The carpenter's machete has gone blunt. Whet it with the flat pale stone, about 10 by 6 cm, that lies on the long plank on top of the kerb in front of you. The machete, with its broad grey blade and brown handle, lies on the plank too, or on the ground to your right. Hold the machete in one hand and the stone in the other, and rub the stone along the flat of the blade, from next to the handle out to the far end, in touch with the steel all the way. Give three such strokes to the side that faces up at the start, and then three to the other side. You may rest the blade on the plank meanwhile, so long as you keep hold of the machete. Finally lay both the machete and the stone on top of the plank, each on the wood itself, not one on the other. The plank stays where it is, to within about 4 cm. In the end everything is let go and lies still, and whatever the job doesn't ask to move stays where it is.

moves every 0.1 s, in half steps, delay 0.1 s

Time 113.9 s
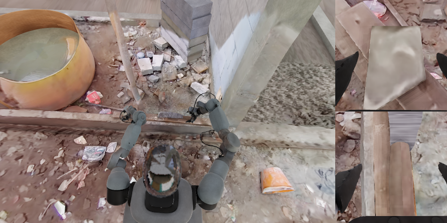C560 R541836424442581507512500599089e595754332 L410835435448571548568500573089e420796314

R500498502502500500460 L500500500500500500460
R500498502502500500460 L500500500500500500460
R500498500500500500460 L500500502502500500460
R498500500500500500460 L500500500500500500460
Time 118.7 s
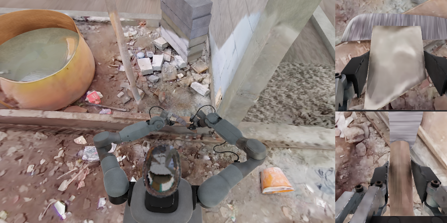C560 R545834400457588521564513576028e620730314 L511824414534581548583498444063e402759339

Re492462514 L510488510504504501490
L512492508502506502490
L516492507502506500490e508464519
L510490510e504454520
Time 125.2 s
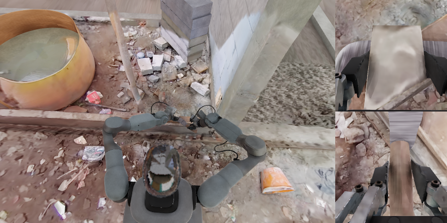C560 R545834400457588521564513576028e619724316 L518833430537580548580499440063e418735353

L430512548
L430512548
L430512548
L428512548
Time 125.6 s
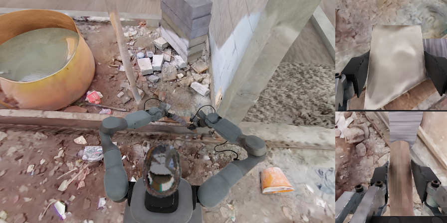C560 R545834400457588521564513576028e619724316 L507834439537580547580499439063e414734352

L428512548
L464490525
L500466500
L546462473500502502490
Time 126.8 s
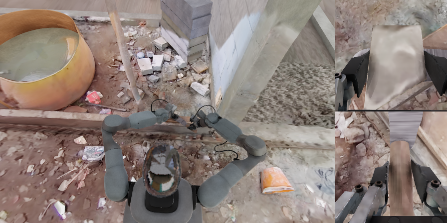C560 R545834400457588521564513576028e619724316 L520826430534580549580502441063e419730354

L538504466
L536510465500502502490
L540512462
L560516442
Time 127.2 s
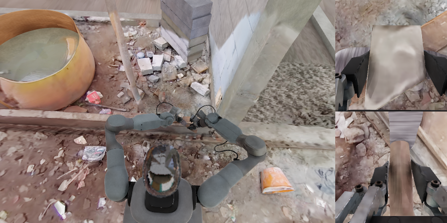C560 R545834400457588521564513576028e619724316 L528826424533580550580504441063e424731355

L539512460
L514524479
L506536487
L497534493e499530496
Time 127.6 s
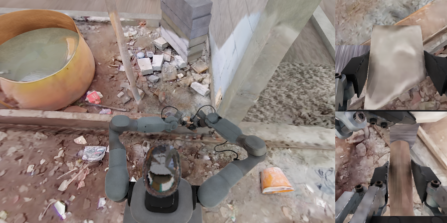C560 R545834400457588521564513576028e619724316 L535828417534580550580503440063e428733356

L484520503e487522494
L459510530
L445512541
L434514549
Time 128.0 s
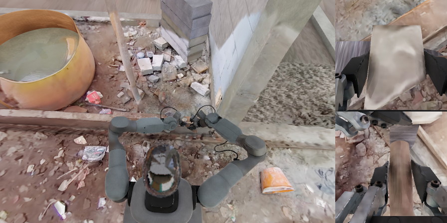C560 R545834400457588521564513576028e619724316 L532831419535580549579503439063e426736355

L432514552
L430514550
L428512550
L428512548
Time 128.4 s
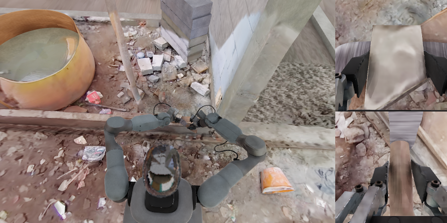C560 R545834400457588521564513576028e619724316 L521832428535580549579502439063e420735354

L428512548
L430514548
L432512548
L428512548
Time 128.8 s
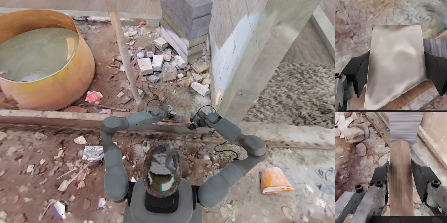C560 R545834400457588521564513576028e619724316 L510834436535580549579502439063e416734352

L426514549
L428514548
L451490534
L473464519
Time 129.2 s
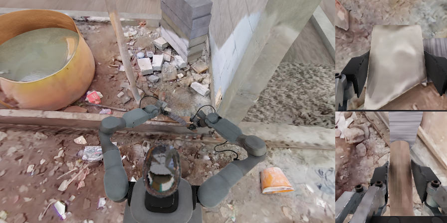C560 R545834400457588521564513576028e619724316 L499835445535580549579503439063e413733352

L501432504
L519414490
L517442491
L507480495
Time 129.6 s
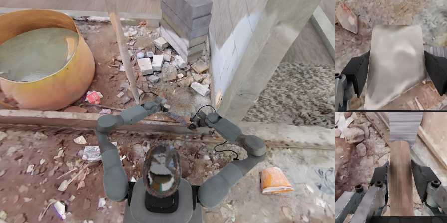C560 R545834400457588521564513576028e619724316 L499822446533580549580504440063e411727351

L495508495
L493510497
L493508497
L493508497
L496506499
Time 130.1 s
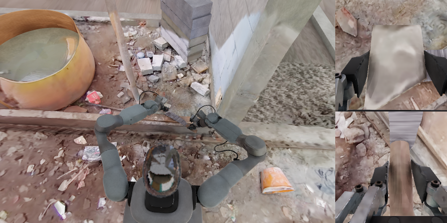C560 R545834400457588521564513576028e619724316 L499821445534580549580503440063e410726351

L498504498
hold
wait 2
R500490500 L499492494
R500478500502498500490 L498484488498502498490
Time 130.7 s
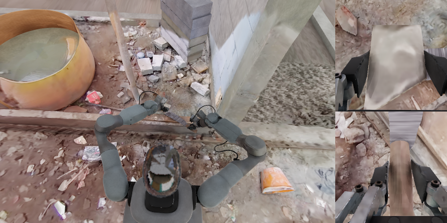C560 R545834400457588521564513576028e619724316 L499821445533581549580503440063e410726351

R498464511511494494490 L497476486496502499490
R496454519516490489490e498460498 L500470488e498458498
R494460523522486486490e494456503 L501468485500502498490e498452498
R493468528527482483490 L499470484500504500490
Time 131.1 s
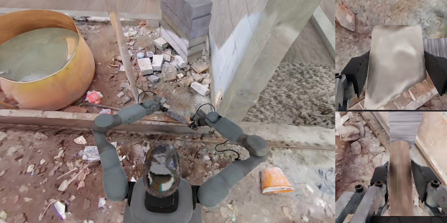C560 R547828402462589526561504579028e619720315 L498818442534582546580501440063e408722350

R493474526529480480490 L496474480498502500490
R490474524529480482490 L496474478496502501490
R491472526531482482490 L500472478e495460493
R493474526531482482490e496476501 L500470480498502498490e497454493
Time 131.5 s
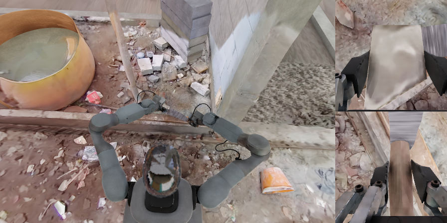C560 R548824408470587539549479584028e619715315 L496814438535583544579500439063e406716349

R492474524530482484490e496476501 L500472478
R492476524530482484490 L497476476498504498490
R492476524532482484490 L497480474
R494478522532482484490 L497478476498502500490e500458492
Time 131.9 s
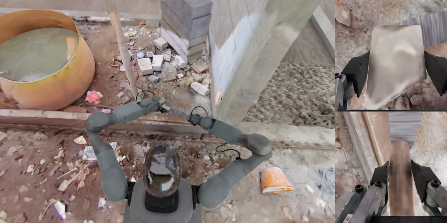C560 R548820414476581554534455582028e619712314 L496809433536583542578498437063e404710347

R496478519532484486490 L501480475e507454493
R496478519534484487490 L504480479498504500490
R495480517534486487490 L502488479
R496486513532486486490 L501488482498502498490
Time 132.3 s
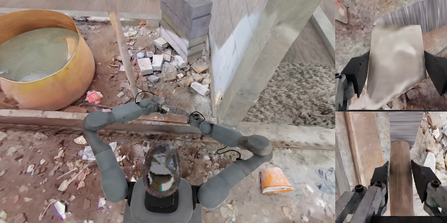C560 R549815419477568570519433572028e619712313 L496806428537584539577496436063e404704345

R494488511532486486490 L503488481e507466495
R496488511532488488490 L505490483496502499490e513460495
R496490509534488487490 L505492485
R498492509534488487490 L502494487
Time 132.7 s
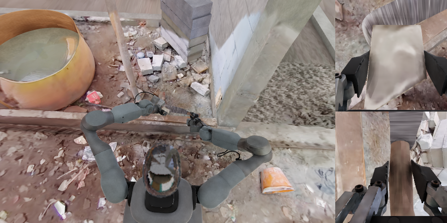C560 R549812422477552582505416555028e620715314 L496805424538585537576494436063e405699344

R497494507534490487490 L502494487498502500490
R497494507534492487490 L506494487e514472497
R496496503534492487490 L504494491498502498490e520468498
R498496502536492487490 L506494489
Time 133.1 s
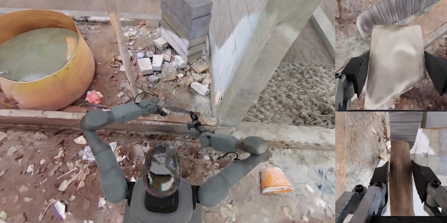C560 R549810424475533591493405532028e619720316 L497805421538586535576492435063e405697344

R498498500536494485490 L502496491498502500490
R498500498534494485490 L506494491496502501490
R495502495534494485490 L506494491e516476499
R499502496536496485490e486564511 L507492493498502498490e518472497
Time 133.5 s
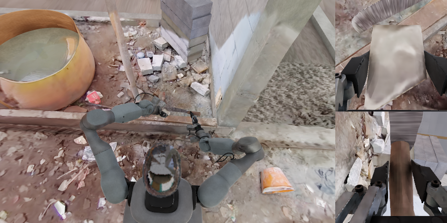C560 R549809423473512596482402507028e616729319 L497805419539586532575491435063e407694343

R499504494538498485490e483568507 L505494493
R499500492538500485490 L503496495498502500490
R496504489536500485490 L507496495498502498490
R494504489536500485490 L511496494e520480500
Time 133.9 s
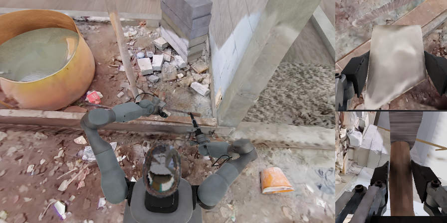C560 R550810422472490596471406482028e612741321 L498805417539587530574489434063e410691343

R495506487535500481490 L512498498498500498490e527478501
R498508488533496483490 L510500498496502501490
R486498492523490483490e451512540 L504500501
R500500500509498494490 L501498504
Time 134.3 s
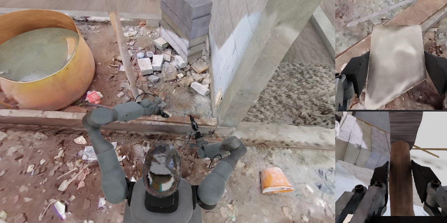C560 R549811419470473591462415462028e602748328 L500805416540587527573487433063e413688344

Le508492500
R492494500 Le508492500
R492494501 L501496504
R494494501 L501496504
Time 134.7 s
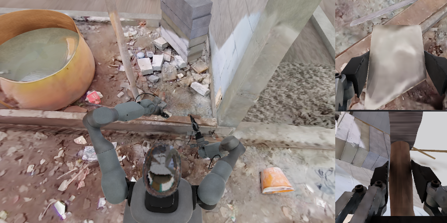C560 R550812419469472591461417461028e601749329 L500805416540588527573487434063e414688344

R496494501
hold
hold
hold
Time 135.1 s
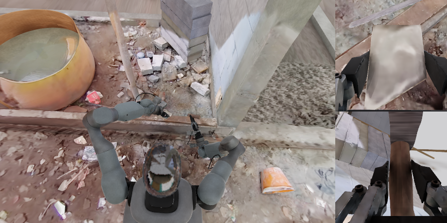C560 R549811419469471591462417460028e601749329 L500805416540587527573487433063e414688344

hold
R502500500498496502490 L500488500
R504498499497492505490 L500476502
R511500496497488505490 L500472502
R521500492497486507490e533508469 L502476502498502500490
R521504482511492504490e530542456 L505480503e524474496
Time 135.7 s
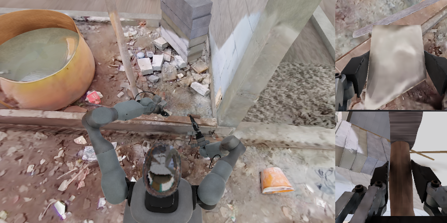C560 R549811418463471588468415459028e602749328 L500801416540588527573487433063e414685343

R524506477523500504490 L507482507498502498490e530474496
R512512467529502501490 L507492507
R518510466533506500490 L506502509
R525510469535508500490e489632390 L511512506
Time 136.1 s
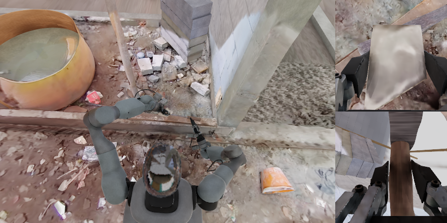C560 R549811412460456580472423444028e605764316 L502798418541587525572485433063e418682342

R527512470535510500490e462636387 L513520504496502501490
R527514483528516495490 L515524501e529506513
R524516489522520488490 L515524503e527508513
R512514498516520479490 L513530502
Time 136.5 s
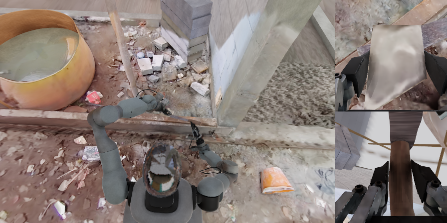C560 R550812406461440570466439429028e600786299 L505801418541588524572485432063e422684344

R505512503514522475490e481526475 L513534502496500501490
R495512505511520473490e469548443 L514534499
R497512507510522476490 L516532499
R512510508510526478490 L516532499498500498490
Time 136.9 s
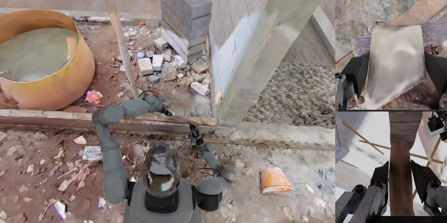C560 R547814406457441568447455428028e593794291 L508807419541588523572484432063e426687347

R520508506510526480490e425556439 L516536499
R517510503506520489490 L514534499498502498490
R516514501502514498490 L514530499
R508514499502506498490 L510520500
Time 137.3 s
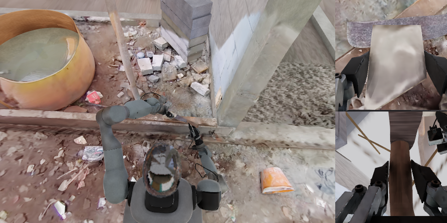C560 R548817406458443571433467434028e581804281 L510813419542588521571483432063e428691349

R504514497 L508516499e496524509
R502514498 L506516499498500500490e493524507
R502512500e474508501 L506518497
R500508500e475508499 L504512499
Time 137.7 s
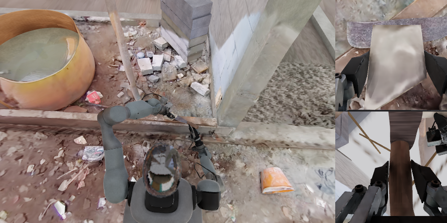C560 R548820405458443571432468434028e577805281 L512816419542588521571482432063e428695351

R504508499 L508512499
R504508497 L508516499498502500490
R502506498 L506516497
R500504500 L502508498
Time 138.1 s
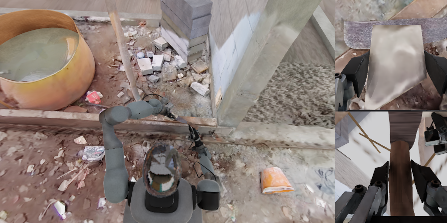C560 R548821405459443571432468434028e574806281 L513818419542589520571482432063e429696352

Re489504498 L500504498
Re489504498 L500504498
L502504498
L501504496
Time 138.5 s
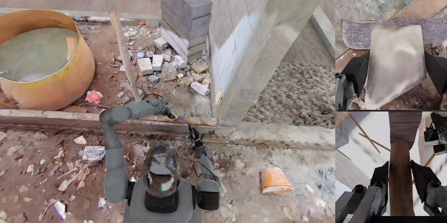C560 R548821405459443571431468434028e573806281 L513818419542589520571482432063e430697352

L501504496
hold
hold
hold
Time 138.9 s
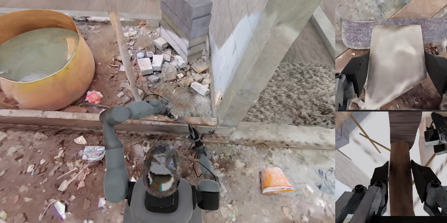C560 R548821405459443571431468435028e573806281 L513819419542589519570482431063e430697352

hold
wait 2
L528504499
L558510495500498498490
L576510492
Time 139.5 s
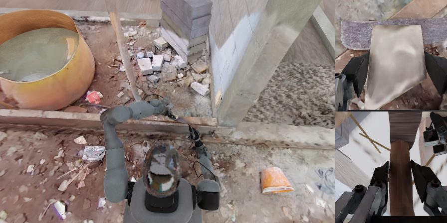C560 R548821405459443571431468435028e573806281 L516820419542589519571482432063e431698353

L573510496e525540514
L571510501502498498490e521548514
L573510498
L551520490
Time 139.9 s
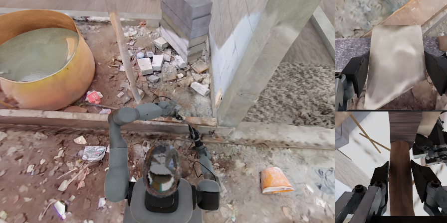C560 R548821405459443571431468435028e573806281 L531822417543588520571481432063e437705355

L526528489
L498524500e487532505
L485516509e478530504
R498496500 L464520525
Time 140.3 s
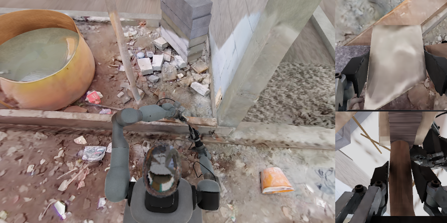C560 R548822405459443572431467435028e573806281 L537825416544588520571480432063e440710356

R498496500 L443528541
R500496500 L429532554
R504498501 L427532555
R504498501 L429530554e480534502
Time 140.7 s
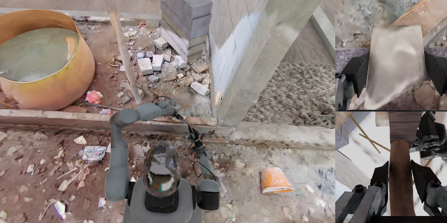C560 R547822404459443571432468434028e573806281 L529828423545587519570479432063e437714357

R504500501 L429532554e482536501
R504502501 L433530554
R504502499 L435528553
L433528555
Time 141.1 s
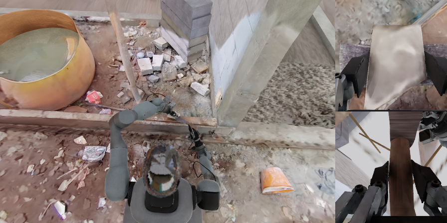C560 R548821405459443571432468434028e573806281 L518833432545587519570479432063e434720357

L435528555
L437526553
L435528553
L433528555
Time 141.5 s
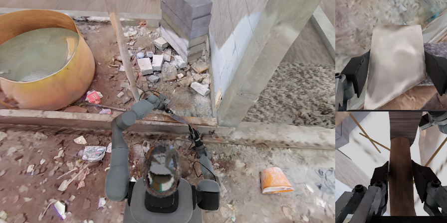C560 R548821405459443571431468435028e573806281 L508837442545587519570479432063e436725357

L464498533
L492468514
L532454484
L553452468
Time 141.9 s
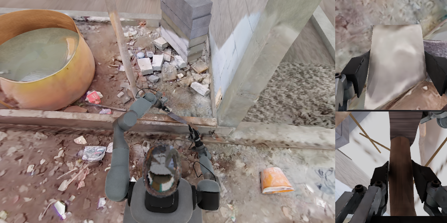C560 R548821405459443571431468435028e573806281 L503836446542588520572481433063e437727357

L558464452
L556470451
L556470451
L554472451
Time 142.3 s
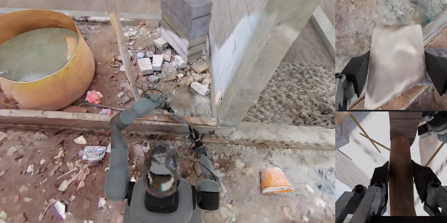C560 R548821405459443571431468435028e573806281 L514829438542588520572481433063e435719357

L556474451502504500490
L556476451
L557476448
L538484466
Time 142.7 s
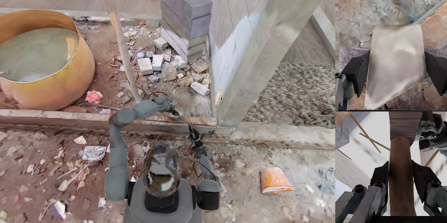C560 R548821405459443571431468435028e573806281 L524825429542588521571482432063e435714356

L536490467
L542492462
L559488446
L542490462500502500490
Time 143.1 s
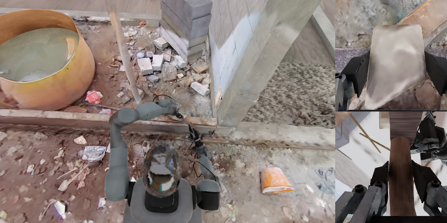C560 R548821405459443571431468435028e573806281 L532824421542588521571482432063e436712356

L518506476
L507520482e494518503
L500520490e490522502
L490516502
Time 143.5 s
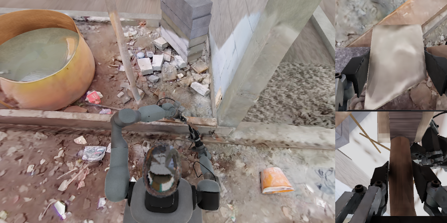C560 R548822404459443571431468435028e573806281 L536825416542588521571482432063e437713357

L468514526
L447520543
L433524555
L437524555
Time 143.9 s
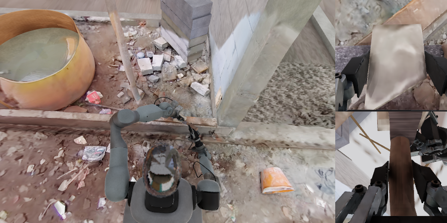C560 R548822404459443571432468435028e573806281 L530828420543588520570481431063e435716357

R503498504 L441524552
L439524554
L437524555
L435524555
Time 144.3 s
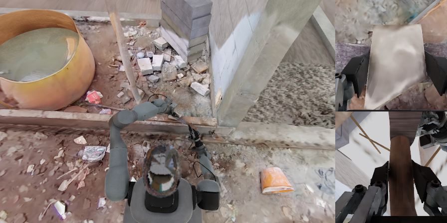C560 R548822404459443571432468434028e573806281 L521832430544588520570481431063e434720357

L435526555
L435526555
L437526555
L437526555
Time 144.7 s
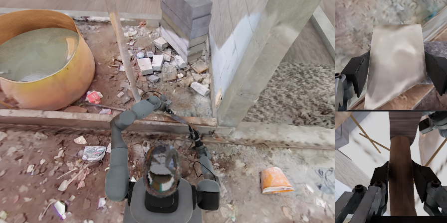C560 R548821405459443571431468435028e573806281 L510836439544588520570481431063e434725357

L437526555
L464498533
L494466513
L532452484
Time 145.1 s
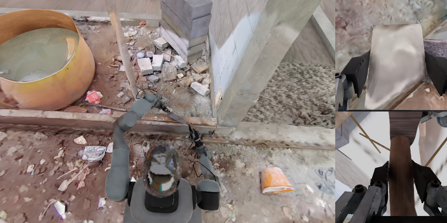C560 R548821405459443571431468435028e573806281 L502838446542588520571482432063e437729357

L553452468
L557464455500502500490
L556472451
L556470451502502500490
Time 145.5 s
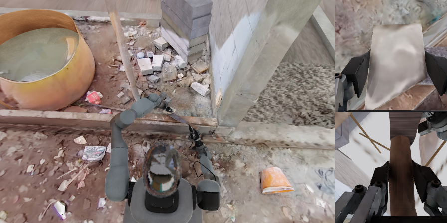C560 R548821405459443571431468435028e573806281 L511831441541589521571483432063e435721357

L553472449
L555474449
L557476448
L558476450502502500490
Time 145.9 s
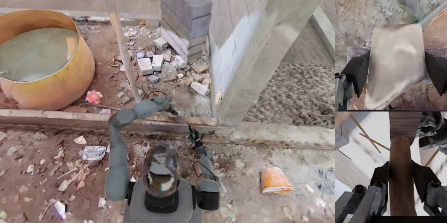C560 R548821405459443571431468435028e573806281 L521826431541589522571484432063e434716357

L538484466
L538488466
L542490462
L559488446500504500490
